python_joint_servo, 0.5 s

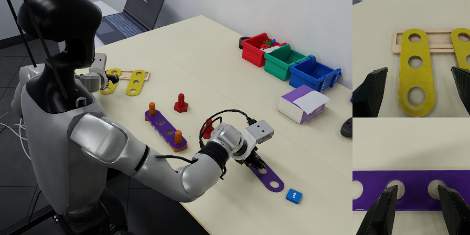R joints -45 -40 20 17 82 47 -48, 398 -213 24, 65 -15 -75, -24 -97 -2, 44. L joints 4 40 8 -21 -64 24 59, 270 367 50, 64 64 -44, 70 -71 -1, 71. Camera -188 -595 708, 49 61 -63, 78 -63 0
right.servo_j([-0.777, -0.690, 0.353, 0.292, 1.427, 0.821, -0.836])
right.gripper.move(0.044)
left.servo_j([0.073, 0.696, 0.148, -0.369, -1.123, 0.422, 1.021])
left.gripper.move(0.071)

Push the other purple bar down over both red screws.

right.servo_j([-0.764, -0.679, 0.376, 0.323, 1.388, 0.789, -0.785])
left.servo_j([0.079, 0.697, 0.150, -0.371, -1.122, 0.421, 1.023])
left.gripper.move(0.072)
